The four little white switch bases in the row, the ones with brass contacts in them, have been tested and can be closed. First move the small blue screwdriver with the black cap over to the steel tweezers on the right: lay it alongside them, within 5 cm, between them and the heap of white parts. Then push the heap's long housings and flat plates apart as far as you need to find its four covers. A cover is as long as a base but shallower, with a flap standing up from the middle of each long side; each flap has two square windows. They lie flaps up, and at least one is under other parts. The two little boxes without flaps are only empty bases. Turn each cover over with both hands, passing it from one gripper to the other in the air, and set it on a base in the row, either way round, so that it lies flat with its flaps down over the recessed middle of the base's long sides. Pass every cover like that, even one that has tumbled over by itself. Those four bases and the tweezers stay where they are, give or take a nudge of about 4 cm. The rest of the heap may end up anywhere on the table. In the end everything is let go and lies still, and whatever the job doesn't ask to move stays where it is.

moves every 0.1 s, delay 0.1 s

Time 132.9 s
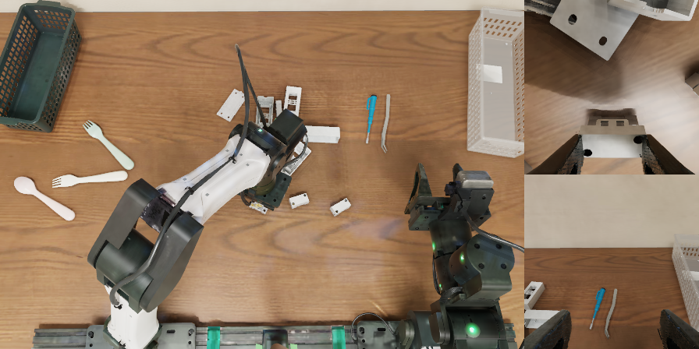C571 R570665312502517599600500498056 L500715314502600501590499457036

L494508488496498502500
L495508488496498502500
L495508488496499502500
L496506490497499502500
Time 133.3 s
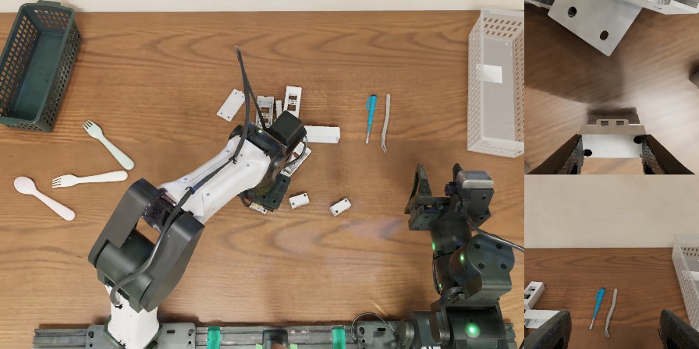C571 R570665312502517599600500498056 L499716313501600500590499457036

L498503493
L499501496
L499501498
hold
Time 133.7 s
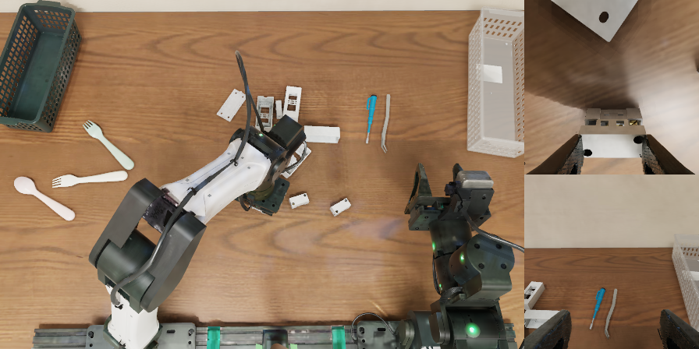C571 R570665312502517599600500498056 L498717311500600498591499458036

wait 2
L500501498
L500501497
L500500498
hold
L501498501
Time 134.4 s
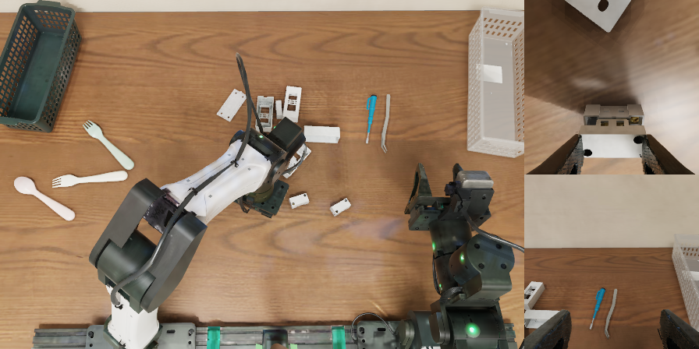C571 R570665312502517599600500498056 L498718310499600497591500458036

L501498501
L501498501
L501498501
L501499501
L501499501
L501499501
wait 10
L501496501
L502494502501500499500
L498487504501499499500
L495480507500497499500
L497483508501498499500
L503488510503499497500
L502491509503499498500
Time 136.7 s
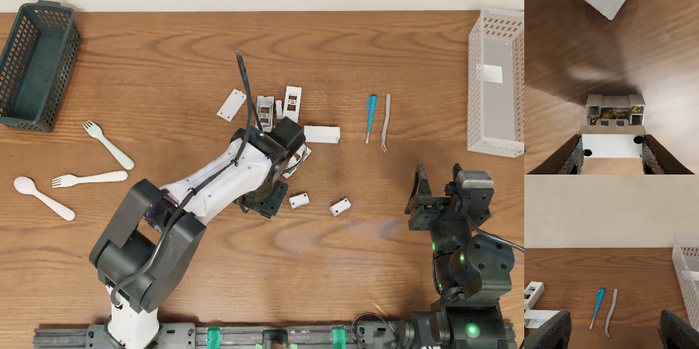C571 R570665312502517599600500498056 L497717309497600495591500458036

L502494507503500498500
L503496506503500498500
L503497505503500498500
L502499503
L501502501501501499500
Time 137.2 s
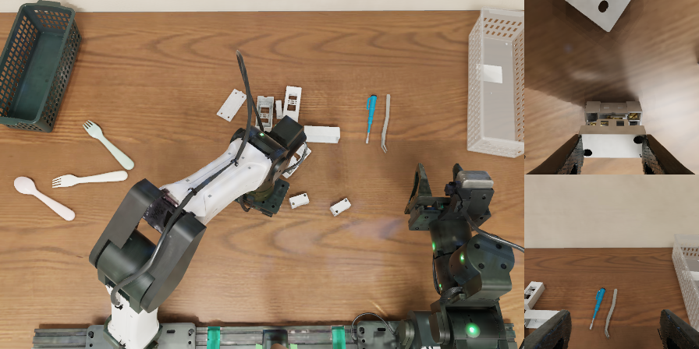C571 R570665312502517599600500498056 L498717311499600497591500458036

L500503499
L499502498
L498502497
L498501497
